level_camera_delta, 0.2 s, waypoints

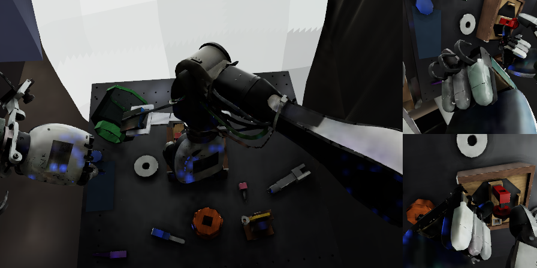R -20 611 347, 27 71 65, -5 -67 74, 25, tips 41 95 66, 43 44 72, 23 74 2, 36 73 -13, 47 71 -29. L -248 583 275, -15 99 -1, 99 15 6, 51, tips 34 -110 78, 31 -32 82, 25 -73 17, 41 -70 5, 56 -67 -8. Camera 690, 0 86 50, 100 0 0

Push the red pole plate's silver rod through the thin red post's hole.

R493500499500500500475t500501500i500499500 L500500500500500500499t500500500i500500500
